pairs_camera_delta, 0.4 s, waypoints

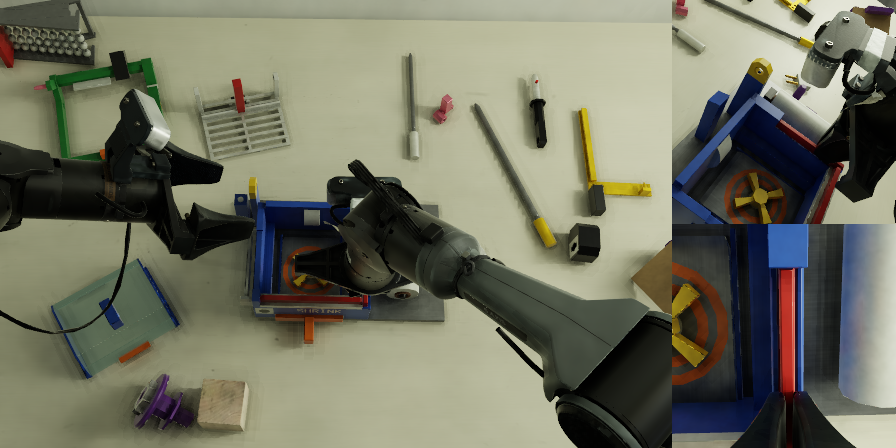R 36 66 826, -2 30 95, 100 2 2, 5. L -118 -27 725, 84 4 54, 42 59 -69, 99. Camera 849, 4 -42 -91

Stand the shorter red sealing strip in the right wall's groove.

R: position x=+0 y=+0 z=+1 grip=+15 | L: position x=+0 y=+0 z=+0 grip=+1
